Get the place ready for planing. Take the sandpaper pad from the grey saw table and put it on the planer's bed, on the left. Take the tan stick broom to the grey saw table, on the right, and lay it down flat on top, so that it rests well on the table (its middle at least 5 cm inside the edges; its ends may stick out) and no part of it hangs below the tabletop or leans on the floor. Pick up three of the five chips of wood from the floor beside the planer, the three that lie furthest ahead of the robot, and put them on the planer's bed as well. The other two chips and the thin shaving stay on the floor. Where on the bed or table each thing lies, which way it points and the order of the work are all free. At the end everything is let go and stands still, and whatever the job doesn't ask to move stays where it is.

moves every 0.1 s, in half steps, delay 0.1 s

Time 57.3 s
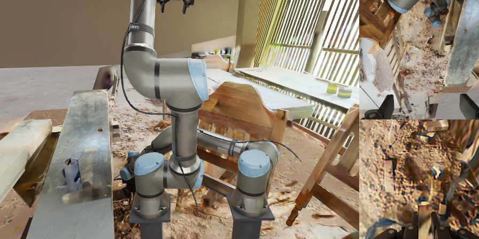C521 R424771580494593463401500516019 L492494537481578559403496474088

R498390502502534502490
R498378500502538502490
R498378500502538502490
R496376499502538502490
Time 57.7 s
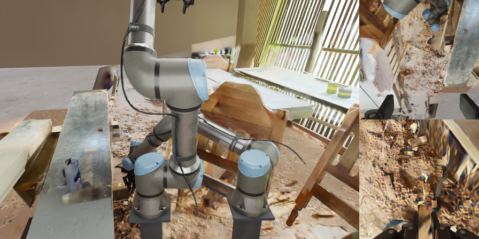C521 R424751580486593466407499536019 L492494537481578559403496474088

R496376499502536502490
R494374497502536502490
R493374495500534502490
R489374490500534502490
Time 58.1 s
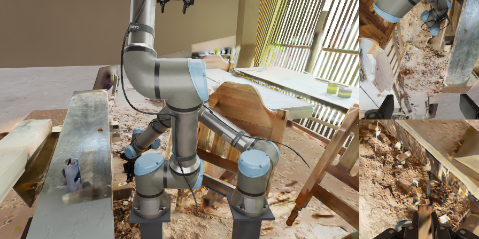C521 R423728581477593472418497557019 L492494537481578559403496474088

R487376490500532502490
R486378488502530502490
R487378490502528500490
R486378488502528500490
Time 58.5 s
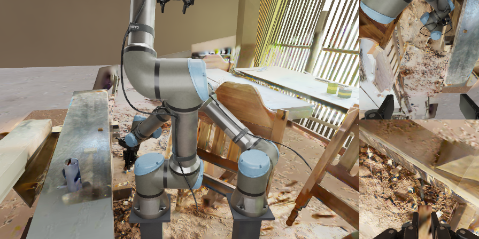C521 R421705579471593477431496572019 L492494537481578559403496474088

R485376490500530500490
R486378488500530502490
R488378488502530502490
R488378488502528502490
